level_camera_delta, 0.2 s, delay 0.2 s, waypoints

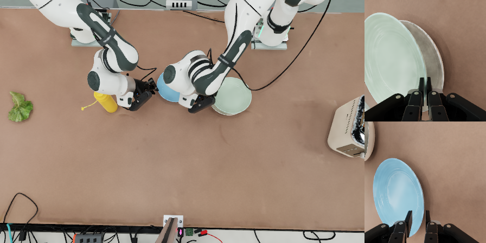R -137 983 490, 52 80 28, -71 59 -38, 24. L 152 989 450, 57 82 10, -79 57 -21, 6. Camera 1051, 0 95 32, 100 0 0

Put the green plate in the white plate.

R502501498500500499499 L492505503501499501494
